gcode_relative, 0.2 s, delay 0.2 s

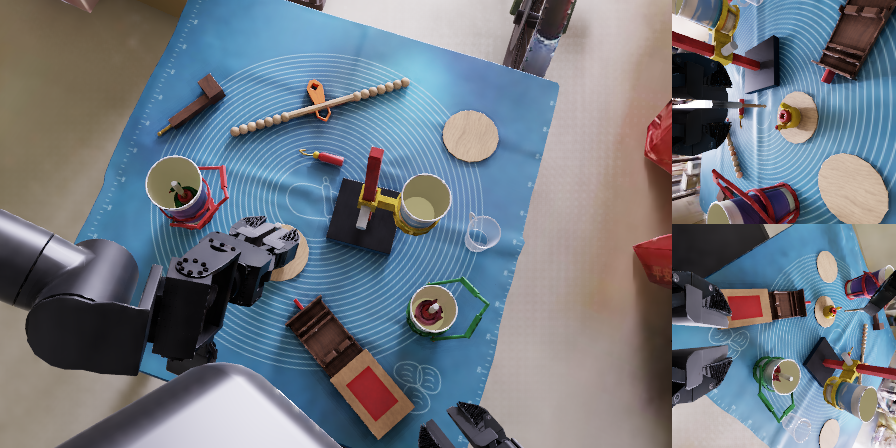R 199 -127 129, 38 55 -75, 83 -56 0, 21. L 325 177 145, 61 -2 -80, -4 100 -6, 8. Camera 165 10 941, 25 12 -96, 43 -90 0

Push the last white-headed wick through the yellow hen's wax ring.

T1 G91 G1 X0.0 Y0.0 Z0.0 A0.0 B0.0 C0.0 S22.3
T2 G91 G1 X0.4 Y0.8 Z-15.0 A0.1 B-0.5 C0.1 S0.0
